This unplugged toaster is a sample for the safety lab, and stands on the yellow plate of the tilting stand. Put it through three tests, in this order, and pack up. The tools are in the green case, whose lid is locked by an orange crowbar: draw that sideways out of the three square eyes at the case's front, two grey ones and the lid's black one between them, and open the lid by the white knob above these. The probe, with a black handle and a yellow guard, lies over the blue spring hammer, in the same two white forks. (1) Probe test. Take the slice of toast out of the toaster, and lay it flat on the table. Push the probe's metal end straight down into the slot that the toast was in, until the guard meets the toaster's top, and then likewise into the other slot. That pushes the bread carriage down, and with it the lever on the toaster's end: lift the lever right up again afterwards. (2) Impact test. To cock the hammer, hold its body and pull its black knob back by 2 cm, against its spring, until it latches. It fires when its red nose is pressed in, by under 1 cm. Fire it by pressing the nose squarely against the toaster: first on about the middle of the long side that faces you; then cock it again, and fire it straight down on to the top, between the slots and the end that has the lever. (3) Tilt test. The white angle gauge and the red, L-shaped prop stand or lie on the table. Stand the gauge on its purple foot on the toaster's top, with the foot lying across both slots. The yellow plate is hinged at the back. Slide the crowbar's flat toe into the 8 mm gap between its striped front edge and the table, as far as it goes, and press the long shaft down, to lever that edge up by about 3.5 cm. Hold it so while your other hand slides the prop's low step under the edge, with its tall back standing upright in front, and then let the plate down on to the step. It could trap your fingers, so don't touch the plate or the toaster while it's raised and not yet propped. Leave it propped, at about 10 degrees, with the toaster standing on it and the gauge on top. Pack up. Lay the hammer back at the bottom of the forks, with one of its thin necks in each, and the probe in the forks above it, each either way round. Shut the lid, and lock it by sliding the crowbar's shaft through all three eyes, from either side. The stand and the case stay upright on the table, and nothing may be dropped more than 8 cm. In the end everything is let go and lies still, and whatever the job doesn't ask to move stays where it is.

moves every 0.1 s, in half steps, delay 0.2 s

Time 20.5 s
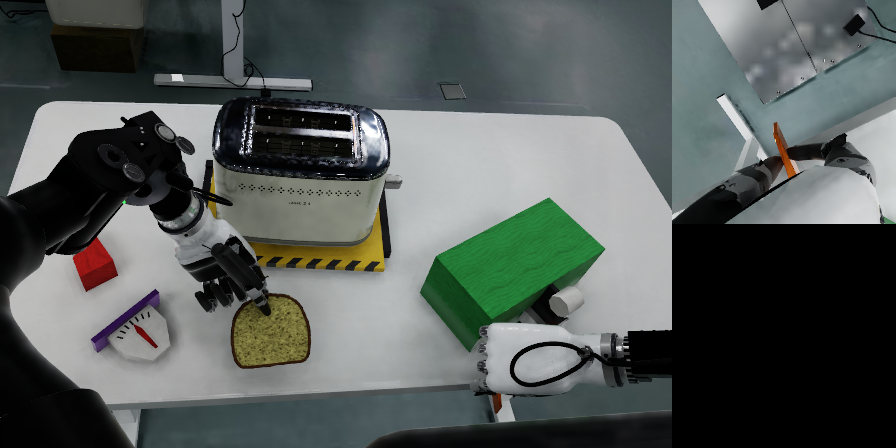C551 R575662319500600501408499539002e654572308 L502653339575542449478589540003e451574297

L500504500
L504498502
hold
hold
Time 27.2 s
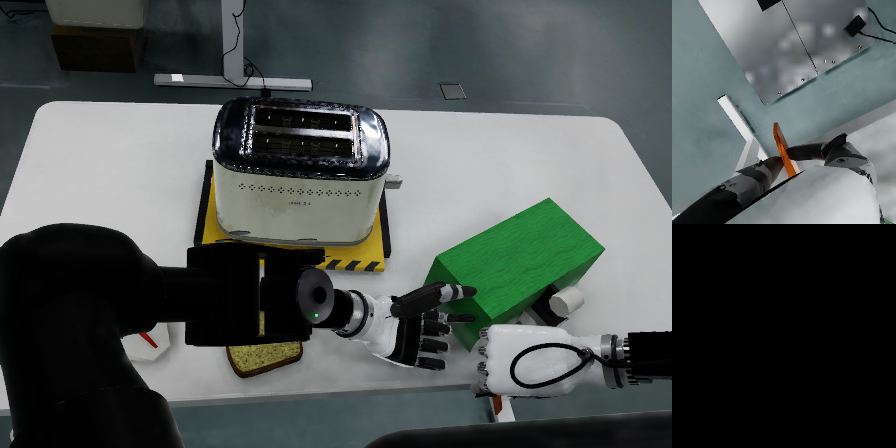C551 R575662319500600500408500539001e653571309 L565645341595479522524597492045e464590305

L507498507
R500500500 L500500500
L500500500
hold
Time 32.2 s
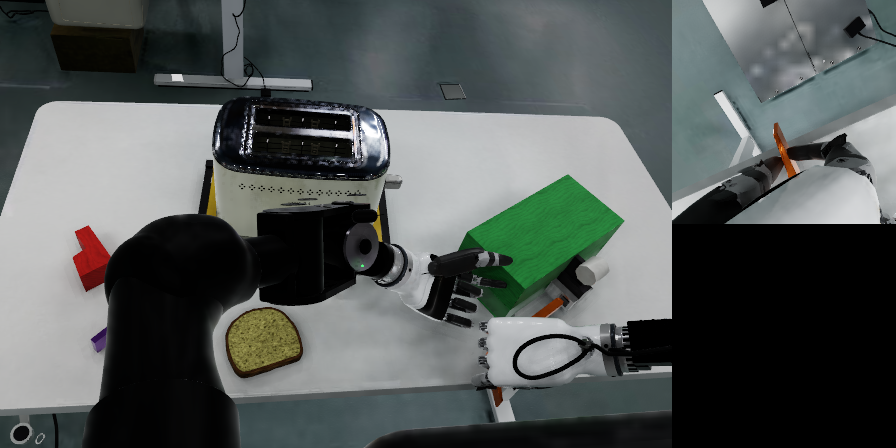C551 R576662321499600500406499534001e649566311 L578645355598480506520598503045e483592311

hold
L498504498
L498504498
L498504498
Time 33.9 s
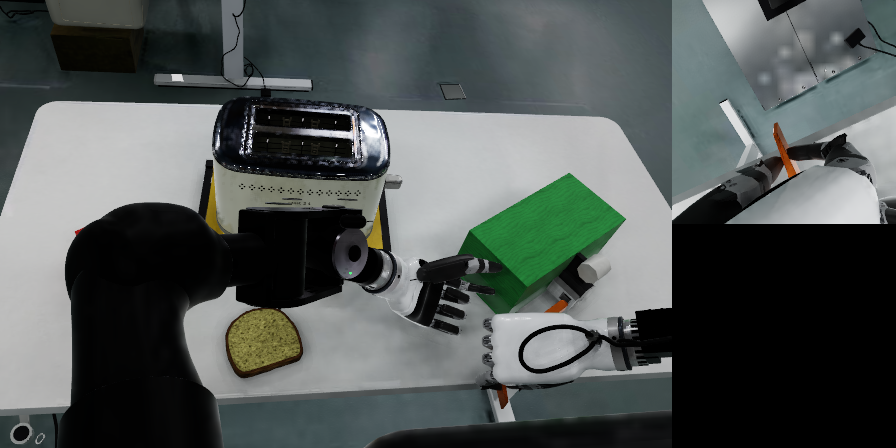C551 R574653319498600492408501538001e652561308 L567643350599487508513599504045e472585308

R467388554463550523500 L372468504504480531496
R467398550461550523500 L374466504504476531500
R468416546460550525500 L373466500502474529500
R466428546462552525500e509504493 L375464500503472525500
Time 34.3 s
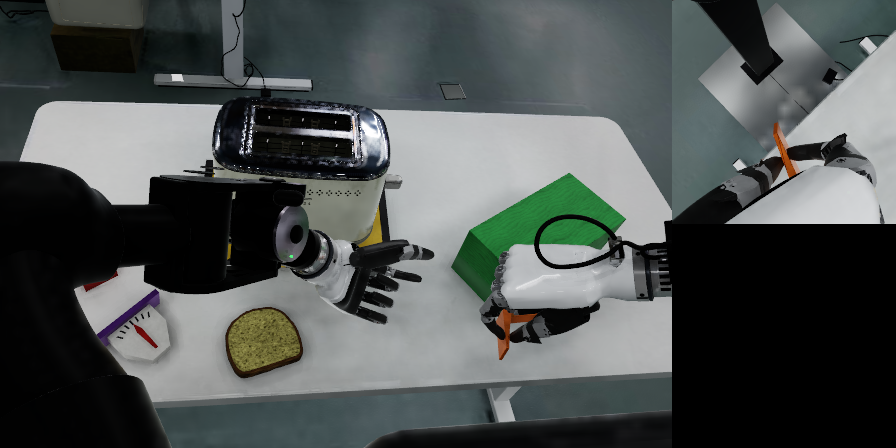C551 R567631327473590465427505568001e655555302 L541638350597510521488599507045e456570300

R464450546460554525500 L375466498503470521500
R464470542460554525500 L375466498504470519500
R458492541462552527500 L375466498502472516500
R452506542462550529500 L375466498502476512500
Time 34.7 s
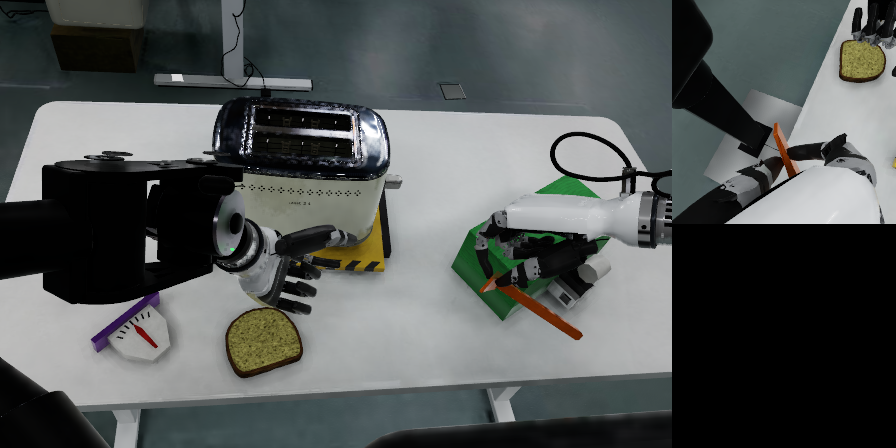C551 R559618337440569459458516589001e655556303 L515632349588526541470595504045e445559285

R450532542458548529500 L375468502503482506500
R446548543458546531500 L375468502502484502500
R444570545456546531500 L401476505502488500500
R440584545454544532500 L431482507502494498500e494488467
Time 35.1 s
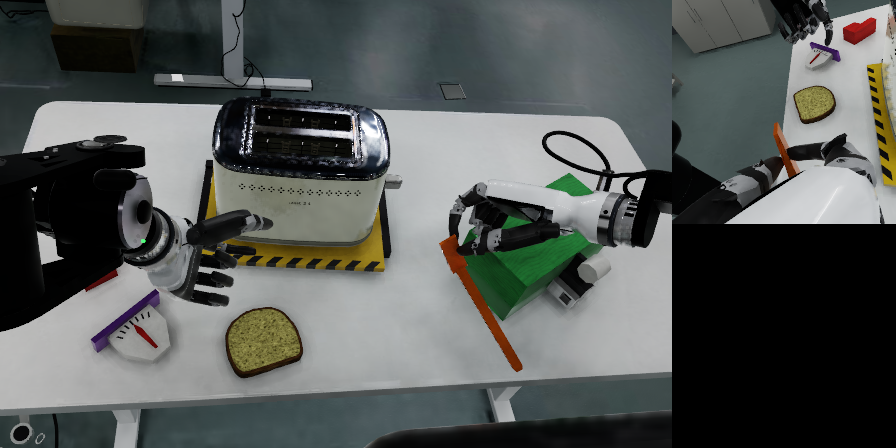C551 R549621348413541472487536592001e649565310 L490626348580531551464593500045e438556271

R438596544450542532500 L465492504e504484488
R438604546450540532500 L487492504
R450586532461530523500e449610506 L500494502
R461568517470520516500e460582497
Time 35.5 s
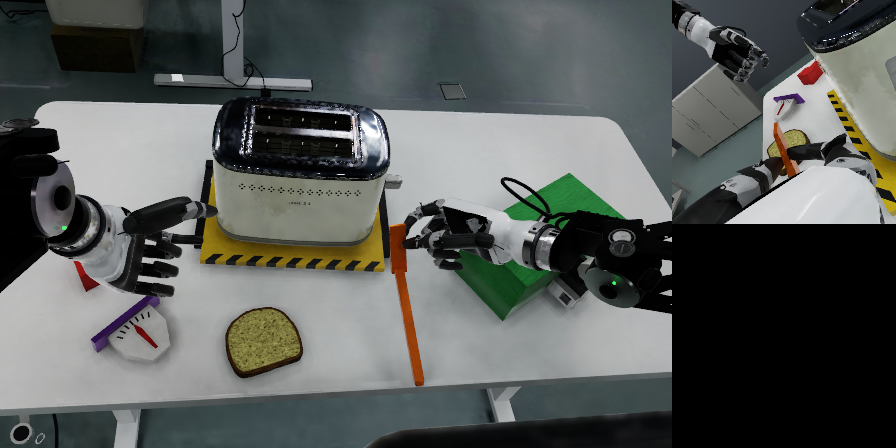C551 R537637361401512495504564577001e639583318 L481624349579531554464593500045e437554266

R481538506483510508500
R492514497 Le506490503
Le506490503
hold
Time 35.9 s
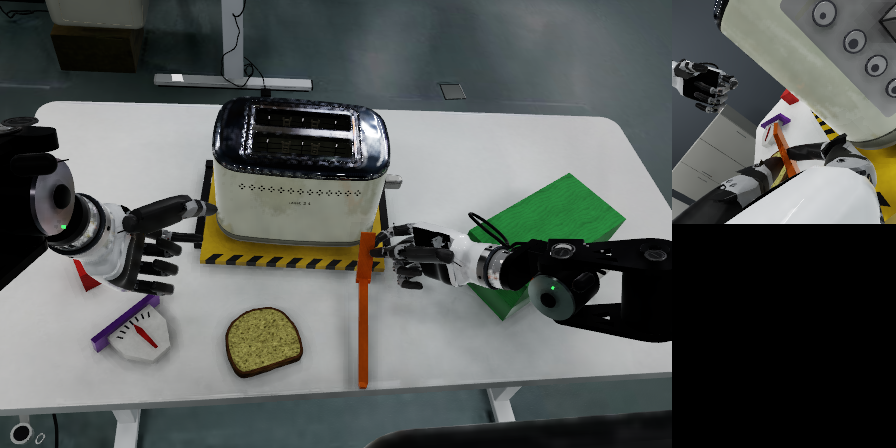C551 R533646364400505503506574567001e633595319 L481624349579530554465594499045e437554266

hold
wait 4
R500504498500502498500
R500510498499502494500
R501522496496504487500
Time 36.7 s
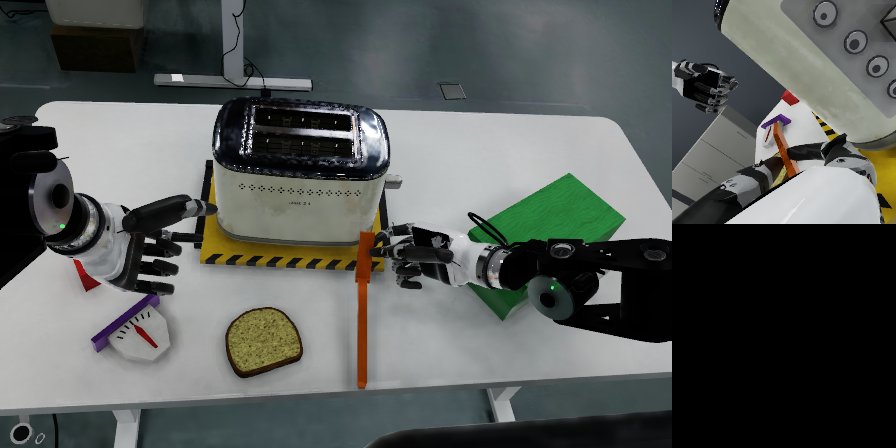C551 R533646364400505504507574567001e632595319 L481623349579530554464593500045e437553266

R502528496496506485500
R499520496498504488500
R499514496497504492500
R498504498499502496514
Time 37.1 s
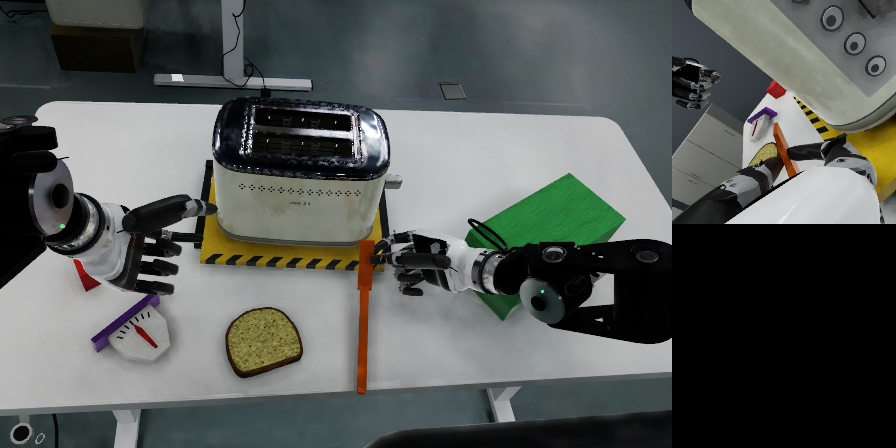C551 R534651363401515507516575564001e630595319 L481623349579530554464593500045e437553266

R498502498500500498511
hold
hold
hold
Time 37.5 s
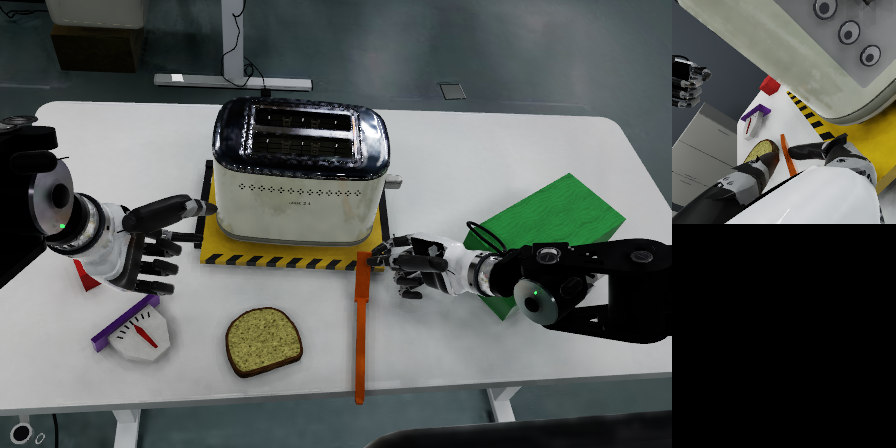C551 R533652363402516508518575564006e629595320 L481623349579530554464593500045e437553266

hold
R507502495500498500517
R511504489500498500517
R513504496500502500509
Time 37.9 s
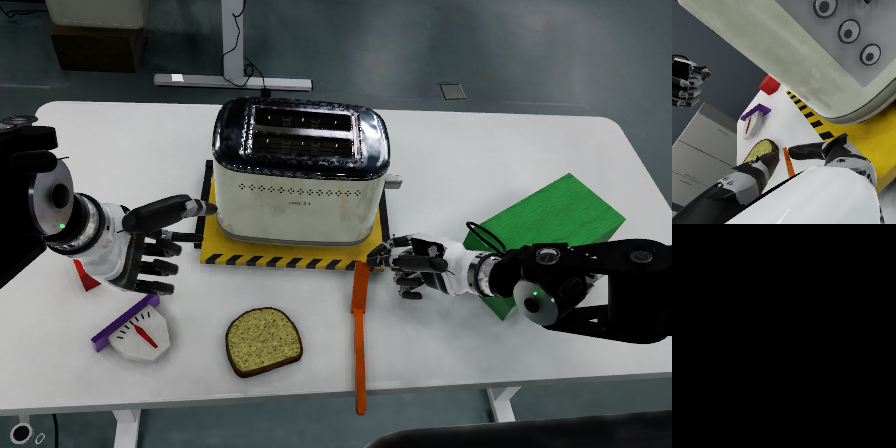C551 R533652362402516507517575564014e630595320 L481623349579530554464593500045e437553266

R508504499
R504502501
hold
hold
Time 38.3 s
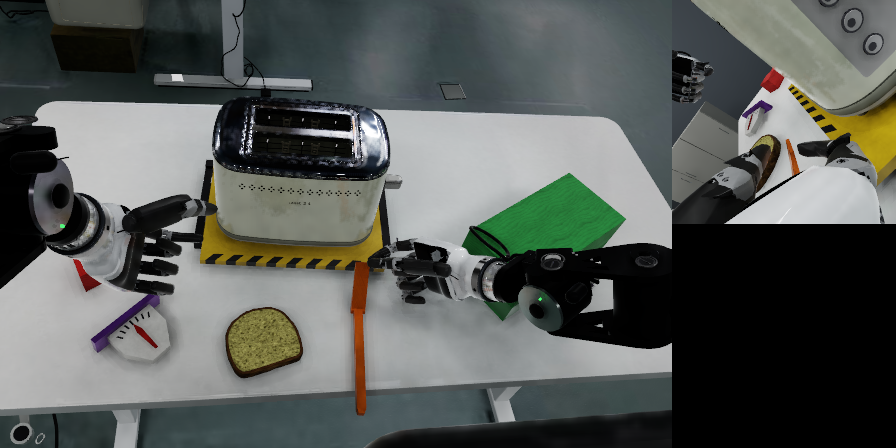C551 R534652362402516508517575564020e631595319 L481623349579530554464593500045e437553266

hold
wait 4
R504488513
R509476527
R521444523495498493505
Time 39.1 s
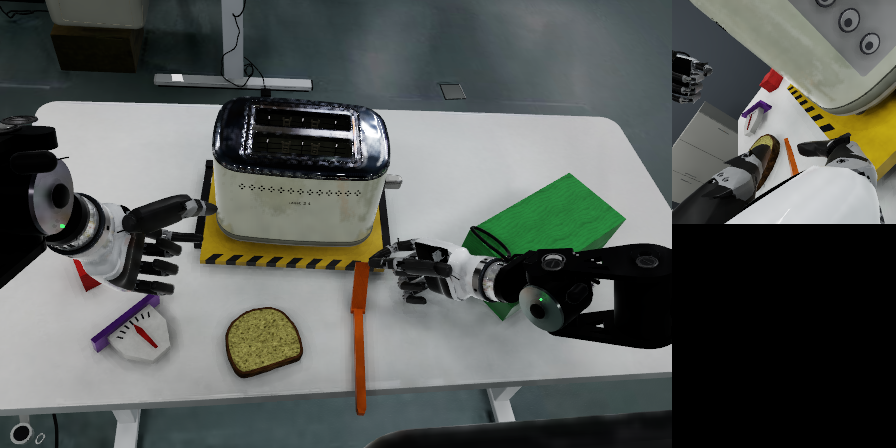C551 R535652362402516508517575564020e631592320 L481623349579530554464593500045e437553266

R533418510490498487505
R552396490492498483508
R567396466493498479507
R592408475503498478509
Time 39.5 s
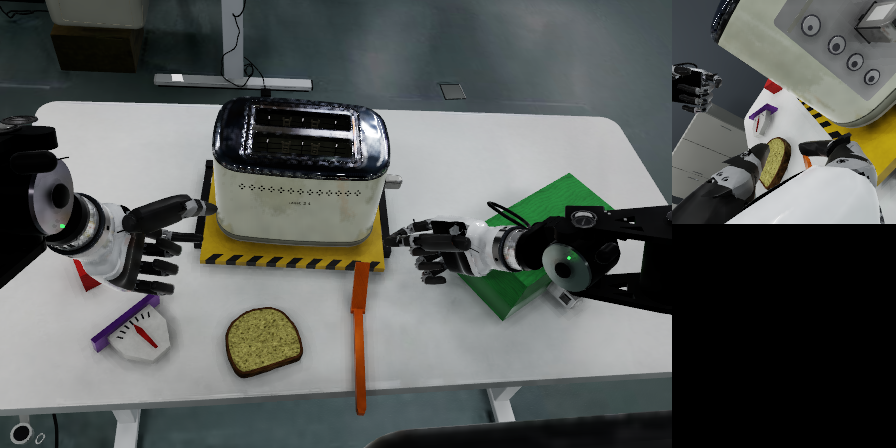C551 R542639362403525505523579557024e637581319 L481623349579530554464593500045e437553266

R608422494513498479508
R624452512520502482509e571424433
R628468524526502485507e568444426
R627478534530502486509
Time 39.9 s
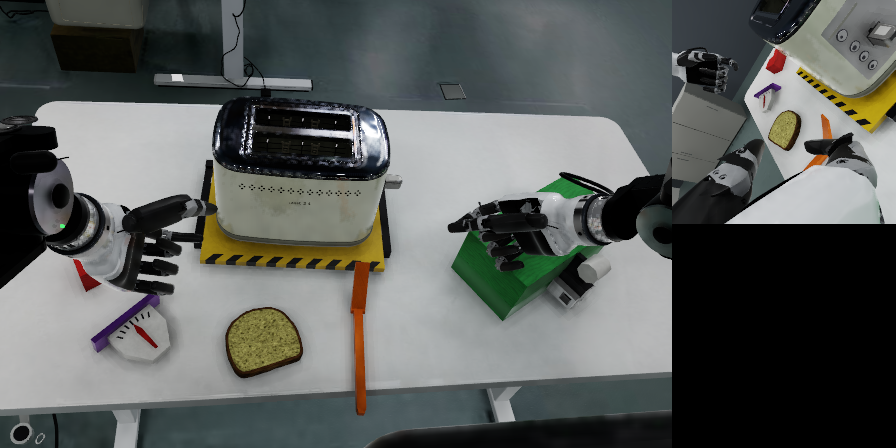C551 R563627358408540504534571561033e649564310 L481623349579530554464593500045e437553266

R628498539532504486508
R627518532528506483509
R627530528527508481507
R623540518521508475505
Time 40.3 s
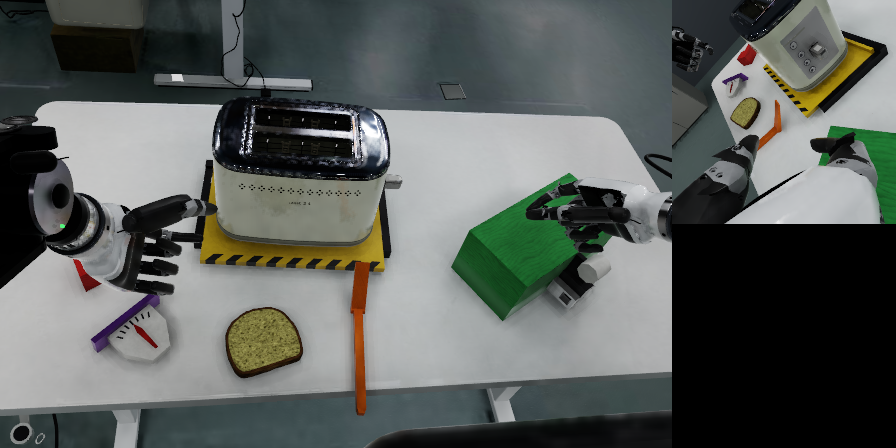C551 R588626365414548515541550576042e661560297 L481623349579530554464593500045e437553266

R626548508518508466500
R607546480506502452500
R594548456492502440500
R549522460490498454500
